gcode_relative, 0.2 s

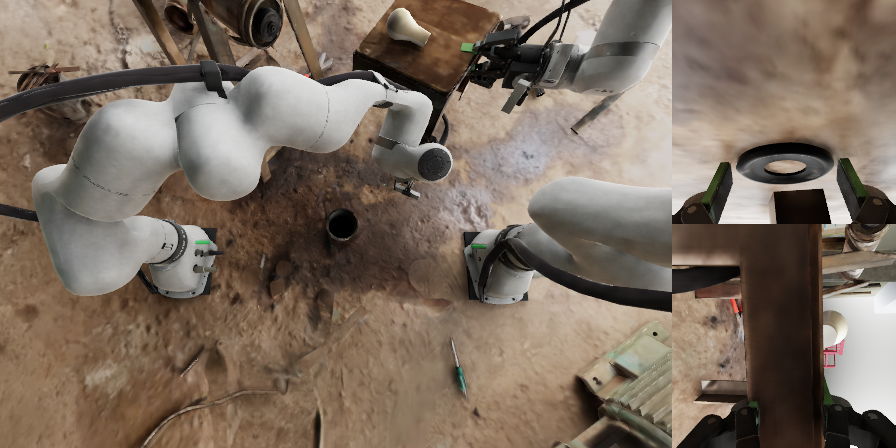R 448 -293 268, 29 94 -19, 9 17 98, 46. L 312 -256 6, 47 -18 -86, 37 93 1, 91. Camera -81 2 809, 20 1 -98, 2 -100 -1

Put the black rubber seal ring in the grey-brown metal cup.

T1 G91 G1 X0.0 Y-0.3 Z-0.2 A-0.2 B0.0 C0.0 S3.3
